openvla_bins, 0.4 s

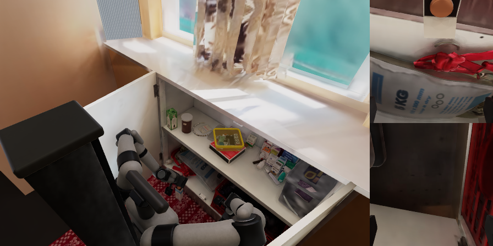R 230 488 1019, 2 72 69, 71 -50 50, 89. L -34 370 1344, 30 31 90, -84 -36 40, 87. Camera 934, 1 -74 -67

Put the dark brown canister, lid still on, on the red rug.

128 128 128 128 128 128 252 139 77 74 135 118 115 247
